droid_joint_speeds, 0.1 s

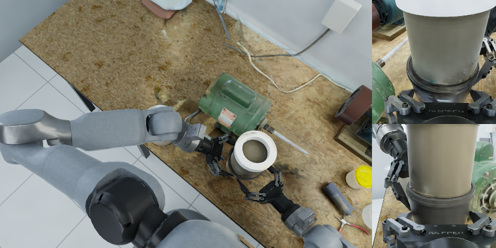R joints -3 41 -87 113 49 15 3, 316 80 116, 23 93 -29, 97 -24 0, 99. L joints 107 -21 -34 -126 -36 14 29, 311 123 115, 34 -75 -57, -91 -41 0, 97. Camera 26 109 1034, 28 23 -93, 64 -77 0

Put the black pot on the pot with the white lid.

[0.01, 0.08, 0.03, 0.08, 0.02, -0.10, 0.11, 0.41, 0.41, -0.03, -0.49, -0.03, -0.02, -0.05, 0.15, 0.43]
